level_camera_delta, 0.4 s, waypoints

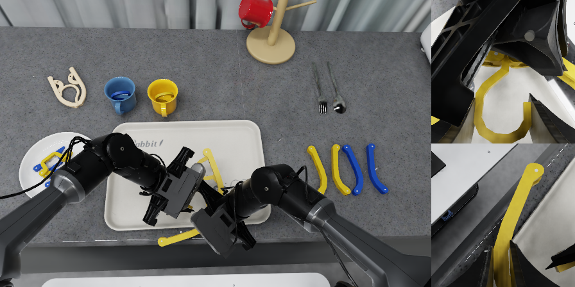R 15 686 155, -51 85 -15, -67 -28 69, 12. L -14 668 214, 60 80 -6, -45 28 -85, 46. Camera 745, 5 89 46, 100 -6 0

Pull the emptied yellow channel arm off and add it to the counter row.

R517515478488498492488 L488496521507495501456
